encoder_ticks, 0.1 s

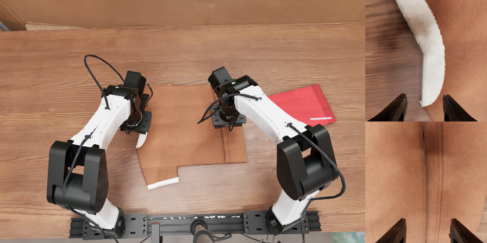R joints 24 109 78 -62 -1 21, 316 -108 68, -1 0 -100, 7 -100 0, 36. L joints -13 103 68 -56 0 -2, 309 183 63, 0 0 -100, -17 -98 0, 34. Camera 35 36 906, 33 0 -94, -2 -100 0
2324,3289,2941,1343,2039,2286,36,1903,3214,2826,1415,2046,2021,34

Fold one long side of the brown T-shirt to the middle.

2319,3298,2899,1397,2037,2279,36,1901,3235,2800,1456,2046,2020,35
